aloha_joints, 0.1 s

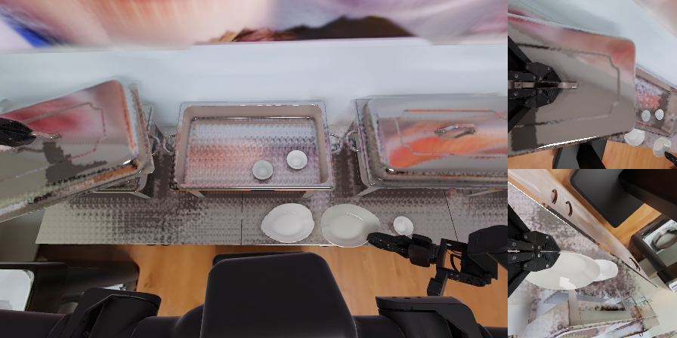R joints 4 -112 61 -106 36 -37 -36, 185 -356 112, 28 72 -64, 61 38 70, 2. L joints 26 105 35 -57 37 0 -101, 405 575 420, 16 -44 -88, -94 -33 0, 10. Camera 147 6 903, 33 3 -94, 0 -100 -3
[0.458, 1.839, 0.618, -0.993, 0.641, -0.004, -1.763, 0.09, 0.073, -1.950, 1.059, -1.842, 0.631, -0.638, -0.636, 0.02]

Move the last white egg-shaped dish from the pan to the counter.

[0.458, 1.839, 0.618, -0.993, 0.641, -0.004, -1.763, 0.00, 0.108, -1.782, 0.969, -1.581, 0.717, -0.772, -0.658, 0.00]
